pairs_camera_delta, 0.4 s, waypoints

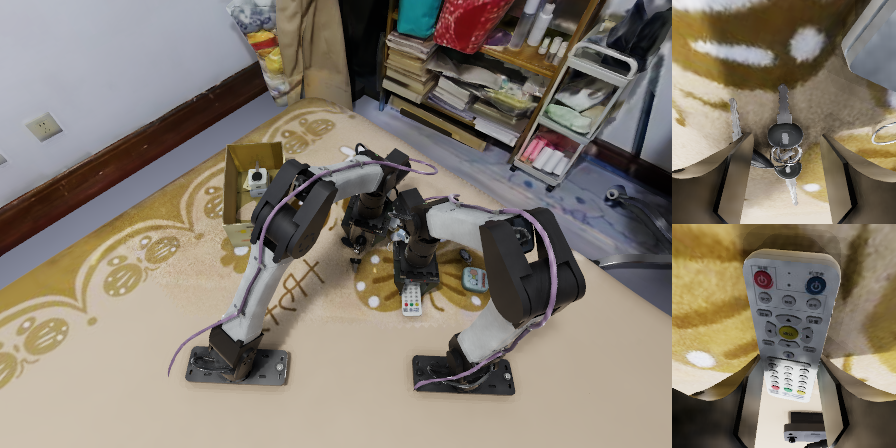R 174 151 892, -2 55 83, 100 5 -2, 43. L 66 34 967, -3 44 90, 95 30 -11, 56. Camera 846, 1 -55 -83

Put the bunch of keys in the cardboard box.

R: position x=+0 y=+2 z=+1 rotation rx=-0.6 ry=-0.3 rz=-0.6 grip=+15 | L: position x=+0 y=+2 z=+1 rotation rx=+0.0 ry=+0.0 rz=+0.1 grip=-43
